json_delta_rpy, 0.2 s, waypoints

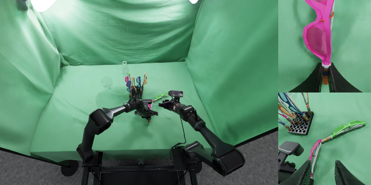R 273 -186 190, 64 27 -71, 7 -95 -30, 28. L 242 -81 26, -10 -32 -94, -22 -91 34, 9. Camera -170 -18 1026, 53 0 -85, -2 -100 -2

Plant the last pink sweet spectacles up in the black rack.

{"right": {"position": {"x": 11.2, "y": 3.6, "z": -14.0}, "rotation": {"roll": 4.1, "pitch": 10.0, "yaw": -7.0}}, "left": {"position": {"x": 18.6, "y": 7.6, "z": 24.1}, "rotation": {"roll": -10.6, "pitch": -9.4, "yaw": 4.3}, "grip": 0.00}}
